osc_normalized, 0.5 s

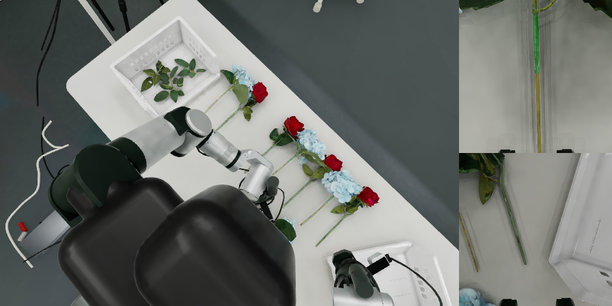R 281 -371 219, 33 -9 -94, -27 -96 0, 23. L 237 -57 47, -11 -28 -95, -93 37 0, 24. Camera 153 20 1056, 13 13 -98, 72 -69 0

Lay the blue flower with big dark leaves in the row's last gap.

[0.000, 0.000, 0.000, 0.000, 0.000, 0.000, 0.45, -0.021, -0.048, -0.160, 0.000, 0.000, 0.000, 0.45]
